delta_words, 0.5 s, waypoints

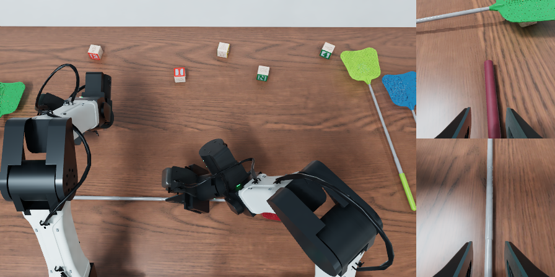R -103 845 229, -84 54 -1, -1 0 100, 26. L -408 840 412, -83 55 15, 19 3 98, 29. Camera 893, -2 91 41, 100 2 0

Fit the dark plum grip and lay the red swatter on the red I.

R left 7 down 36 away 1 cw 2 close 5 L left 23 down 30 away 9 tipaway 2 ccw 4 open 1
